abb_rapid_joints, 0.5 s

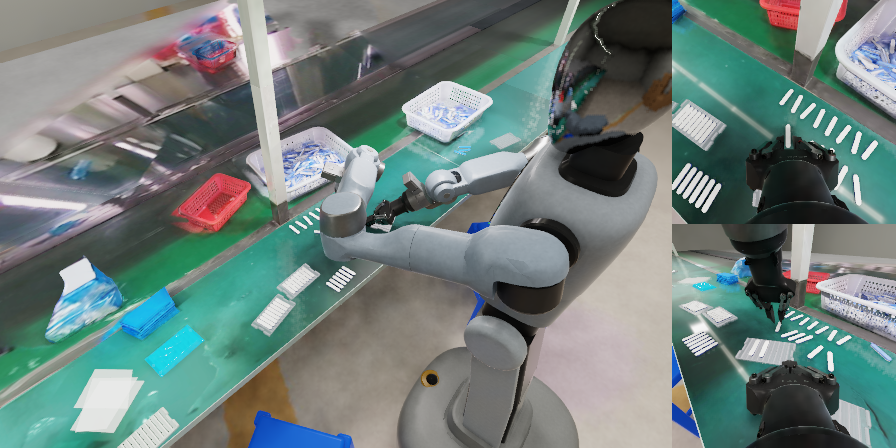R joints -36 41 -26 101 51 -21 7, 524 -86 11, 64 50 -59, 61 -79 0, 0. L joints -18 -81 69 -68 -149 -5 -76, 604 9 28, 34 18 -92, 46 -89 0, 17. Camera -13 731 1016, 43 -55 -72, -79 -61 0
T_ROB_R: MoveAbsJ [-35.7,40.6,-26.3,101.5,51.1,-20.9,7.3], vmax, fine, tool0;
T_ROB_R: g_MoveTo 0.0;
T_ROB_L: MoveAbsJ [-17.7,-81.1,68.9,-67.9,-149.2,-5.2,-75.8], vmax, fine, tool0;
T_ROB_L: g_MoveTo 17.4;

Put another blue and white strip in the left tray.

T_ROB_L: MoveAbsJ [-17.0,-81.3,68.9,-66.5,-148.8,-4.4,-74.9], vmax, fine, tool0;
